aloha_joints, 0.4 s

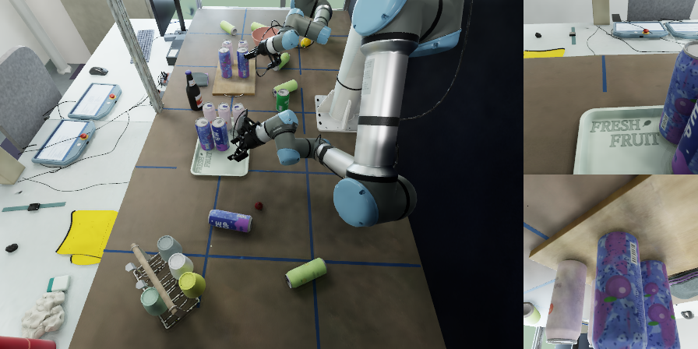R joints 20 -58 111 -126 50 -61, 492 -255 187, 67 -52 -53, 61 79 0, 88. L joints -30 -93 -103 -137 -63 -65, 544 378 121, 77 -4 -63, -5 -100 0, 88. Camera 379 1110 1009, 2 -57 -82, -100 -3 -1
[-0.530, -1.626, -1.790, -2.388, -1.104, -1.133, 1.00, 0.357, -1.017, 1.939, -2.195, 0.873, -1.056, 1.00]

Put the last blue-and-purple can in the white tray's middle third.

[-1.001, -1.708, -1.738, -1.937, -2.085, -0.737, 1.00, 0.351, -1.005, 1.967, -2.240, 0.871, -1.050, 1.00]
